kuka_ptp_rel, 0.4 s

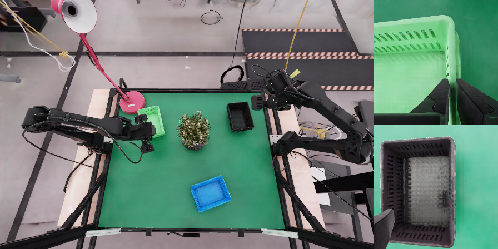R joints -47 57 58 -68 3 38, 160 -325 190, 31 23 -92, 10 -97 -21, 78. L joints 1 71 37 -30 -19 -5, 56 191 95, 32 -42 -85, -94 -25 -23, 5. Camera -251 7 922, 40 2 -92, 1 -100 -1

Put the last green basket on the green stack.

R: GRIP(78.6)
L: PTP_REL {A1 0.02, A2 0.34, A3 -0.67, A4 1.01, A5 0.02, A6 0.03}
L: GRIP(0.0)
